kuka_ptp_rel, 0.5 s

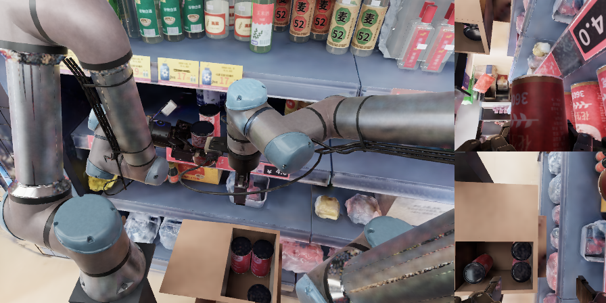R joints 128 -107 138 -125 -93 133, 191 -6 -232, 9 -1 -100, 99 -8 9, 88. L joints 75 -65 151 -219 -151 43, 332 108 -211, 10 -93 -34, 99 10 0, 66. Camera -328 -6 373, 74 6 -67, 8 -100 0

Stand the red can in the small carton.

R: PTP_REL {A1 -1.86, A2 -0.96, A3 -4.32, A4 6.23, A5 0.96, A6 -1.84}
L: PTP_REL {A1 -4.78, A2 1.23, A3 1.45, A4 -6.48, A5 2.48, A6 -4.48}
L: GRIP(25.2)
